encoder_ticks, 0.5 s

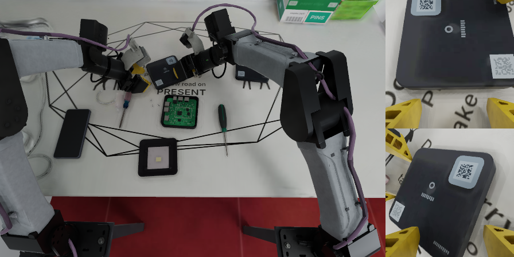R joints 26 148 121 -27 -38 -4, 505 47 29, 15 75 -64, 71 -53 -46, 57. L joints -4 127 85 -23 37 51, 480 176 19, 30 -63 -72, -90 -44 1, 58. Camera 54 2 555, 41 1 -91, 2 -100 0
2341,3734,3429,1739,1617,2007,57,2003,3496,3019,1787,2473,2627,58

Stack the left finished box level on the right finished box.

2361,3737,3389,1800,1630,2035,57,1984,3519,3033,1835,2467,2598,57
